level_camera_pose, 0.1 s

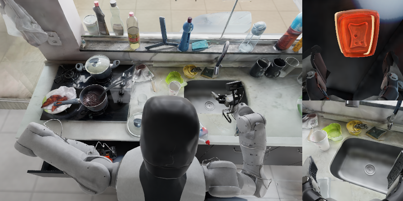R 377 827 545, -26 28 92, 96 1 27, 120. L -333 1234 264, 4 99 14, 23 13 -96, 96. Camera 1103, -1 87 50, 100 1 0
R594707386474528592596501527120 L417809316504599514523513404096

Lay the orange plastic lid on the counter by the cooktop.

L416809316504599515523513404097
